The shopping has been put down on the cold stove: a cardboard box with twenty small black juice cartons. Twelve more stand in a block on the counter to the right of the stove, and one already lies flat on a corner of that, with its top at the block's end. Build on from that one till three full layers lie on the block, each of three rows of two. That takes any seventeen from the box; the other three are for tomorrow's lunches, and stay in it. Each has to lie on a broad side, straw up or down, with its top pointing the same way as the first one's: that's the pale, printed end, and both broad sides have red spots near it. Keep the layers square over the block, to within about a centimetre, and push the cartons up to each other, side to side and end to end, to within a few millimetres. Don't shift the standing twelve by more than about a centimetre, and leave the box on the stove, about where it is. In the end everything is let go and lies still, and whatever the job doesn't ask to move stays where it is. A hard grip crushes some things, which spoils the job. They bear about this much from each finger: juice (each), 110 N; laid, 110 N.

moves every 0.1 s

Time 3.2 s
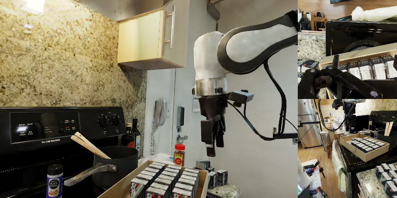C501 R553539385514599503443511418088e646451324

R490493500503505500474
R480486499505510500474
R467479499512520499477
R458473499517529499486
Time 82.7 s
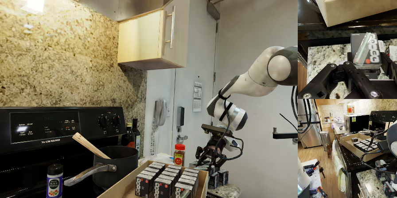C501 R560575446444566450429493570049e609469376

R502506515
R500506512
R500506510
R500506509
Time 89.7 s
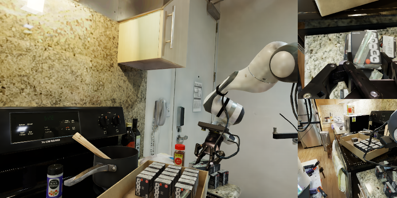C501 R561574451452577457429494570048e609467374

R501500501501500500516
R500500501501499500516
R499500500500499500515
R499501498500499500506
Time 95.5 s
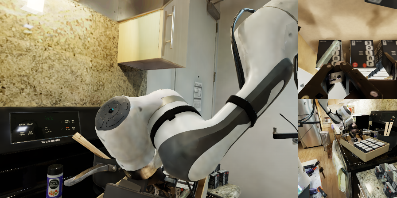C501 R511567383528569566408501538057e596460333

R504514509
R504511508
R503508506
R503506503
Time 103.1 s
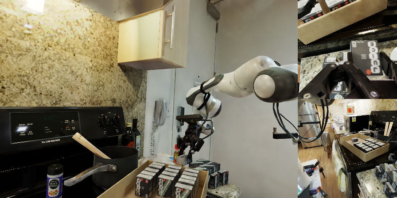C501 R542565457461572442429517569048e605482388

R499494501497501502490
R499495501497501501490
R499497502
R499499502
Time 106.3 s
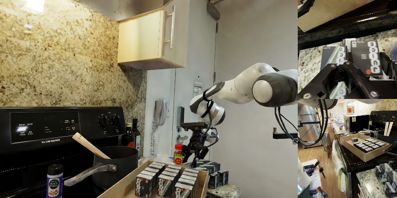C501 R548574459459569441430518569048e607485391

R502497498
R501497498
R501498499
hold
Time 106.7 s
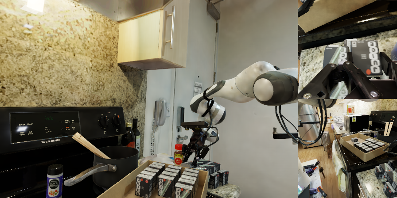C501 R549573458459570441430517569048e607484391

hold
hold
hold
R499501500500500500516
R499501500500500500516
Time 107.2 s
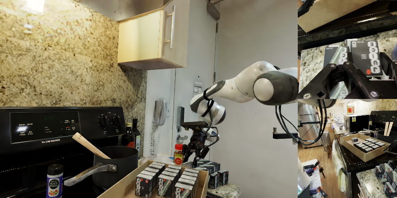C501 R549573458459570441430518569053e607484391

R499501500500500500515
R499501500500500500507
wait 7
R499502497
R498502494
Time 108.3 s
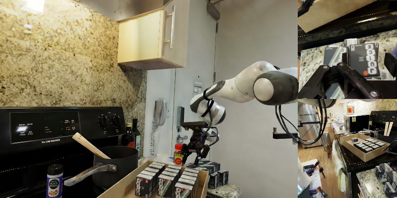C501 R549574458459570441430518569064e607484390

R500502492
R502500492
R504498492
R506496493
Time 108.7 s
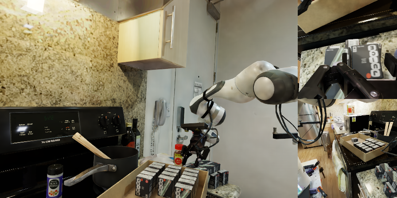C501 R549575456459570441430518569064e606483390

R505496495
R504496496
R503497497
R502498498
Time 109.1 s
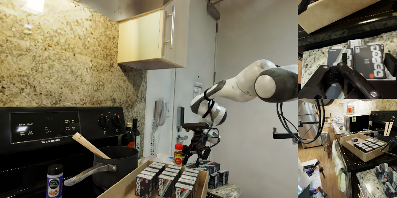C501 R549574456459570441430518570064e607482389

R502498499
R502498499
R502498499
R501498499
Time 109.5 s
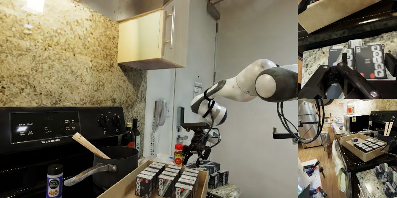C501 R550574455459570441430518569064e607481389

hold
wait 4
R496498505
R492497510
R490489512
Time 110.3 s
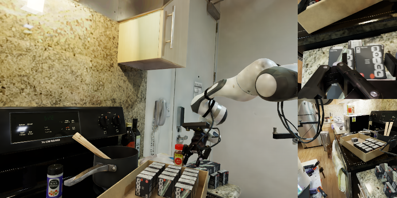C501 R549573456459570442430517569064e607481388

R488481514
R487471509501499498500
R486464504503498496500
R480460491508497491500
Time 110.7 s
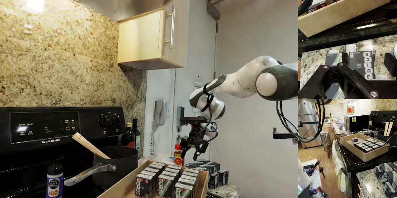C501 R547568458460572443429515569064e607481388

R474456478512495486500
R464456461519493481500
R457459448524492478500
R453466436527491477500
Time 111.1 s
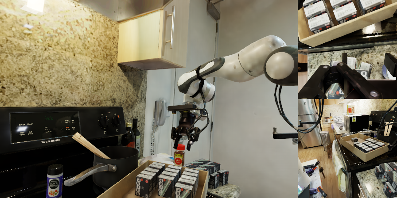C501 R536554448481588457425515564064e604470373

R453472429528491478500
R455482426529490480500
R456489427529490481500
R457497429529489483500
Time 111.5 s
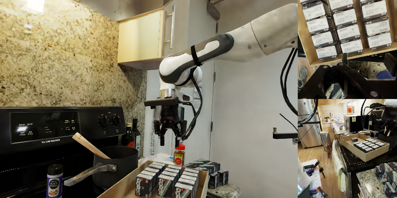C501 R522547428503598482420513558064e604460355

R457502432529490484500
R457508437530490486500
R456512440531490487500
R457518445532490488500
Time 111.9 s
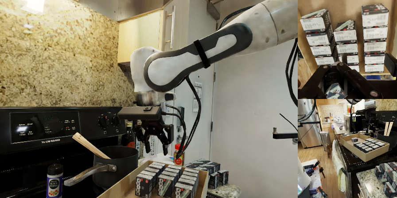C501 R508548403521596521413509548064e602458342

R457522449534490489500
R462530463534491490500
R467537475535492490500
R479535492527496492500
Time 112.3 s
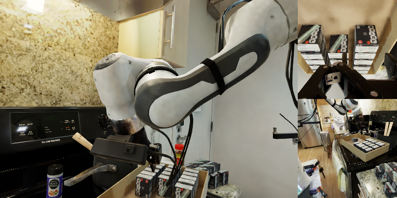C501 R499555388524580556407502537064e596460335

R488529505520499494500
R493517511512502497500
R496506513506503498500
R497500509503504500500
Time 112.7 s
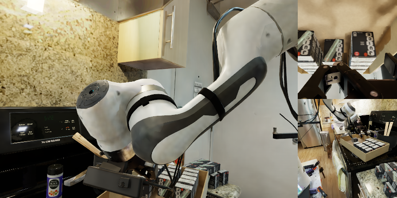C501 R497561388525571566406501535064e590464333

R497498507502504500500
R496498506502504500500
R496498505502504500500
R495499505501503500500
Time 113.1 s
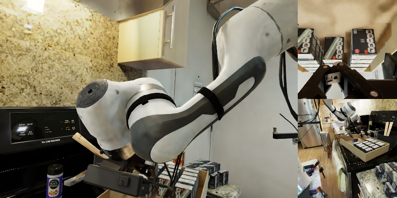C501 R497560389526570566407500536064e590464333

R495501503
R496503502
R498504501
R499503500
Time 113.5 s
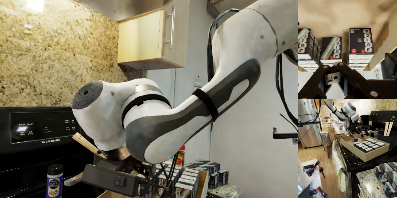C501 R496560390527570566407500537064e588465333

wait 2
R501499498
R502499498
R502499498
R502500498
R502500498
R502500498
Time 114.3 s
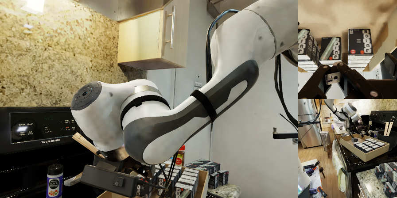C501 R496561390527570566407500538064e587466333

R502499498
R502499499
R502499499
R505502500
R509506502
R510509504
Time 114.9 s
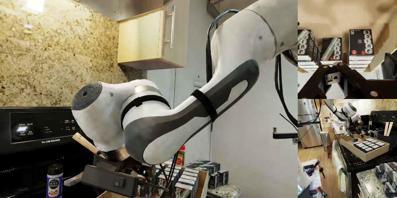C501 R497561390528570566408501538064e588466333

R509512507
R507513508
R504513509
R504516512
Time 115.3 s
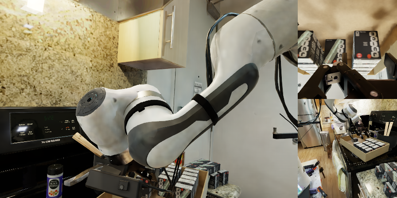C501 R499564392529570565408502539064e588466334

R505519515
R504519516501498502500
R502518516502498502500
R500514514502498502500
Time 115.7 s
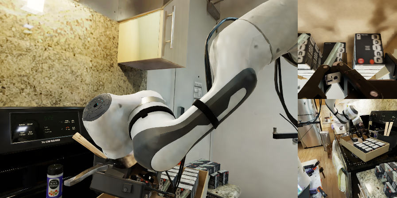C501 R501567395529571564408502539064e588466335

R498511511503498501500
R496508507503498501500
R495506504503498501500
R494504503503498501500
R493503501503498501500
